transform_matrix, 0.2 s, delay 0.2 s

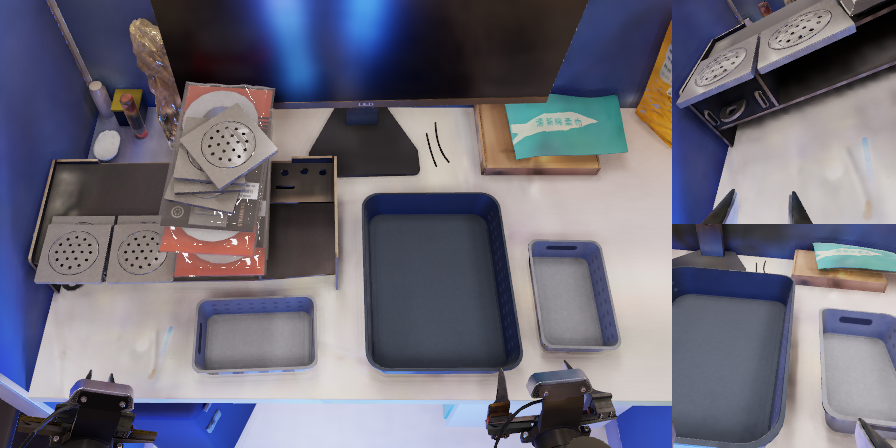R 244 -299 123, 96 -4 -26, -3 -100 6, 88. L 297 303 128, 97 0 -25, -12 -89 -45, 26. Camera -7 3 1005, 51 -5 -86, -11 -99 0
right matrix: 0.264 -0.026 0.964 0.244 0.050 -0.998 -0.040 -0.299 0.963 0.059 -0.262 0.123; gripper: 0.088
left matrix: 0.222 -0.117 0.968 0.297 -0.462 -0.887 -0.001 0.303 0.859 -0.447 -0.251 0.128; gripper: 0.026

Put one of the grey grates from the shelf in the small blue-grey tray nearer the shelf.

left matrix: 0.178 -0.092 0.980 0.333 -0.729 -0.681 0.068 0.318 0.661 -0.726 -0.188 0.141
